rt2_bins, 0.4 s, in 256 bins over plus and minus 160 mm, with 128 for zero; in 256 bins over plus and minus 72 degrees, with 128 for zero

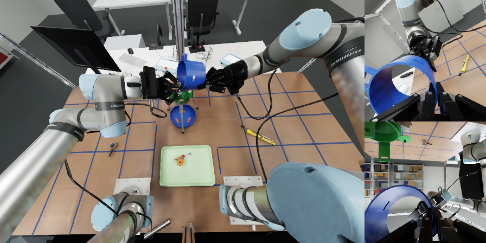R 484 -80 487, -22 96 -17, -97 -23 0, 6. L 478 -22 482, 22 -91 -34, -84 0 -54, 5. Camera 182 -19 813, 41 4 -91, -2 -100 -5

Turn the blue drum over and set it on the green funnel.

0 128 128 128 128 128 128 158 128 128 128 128 128 128 255
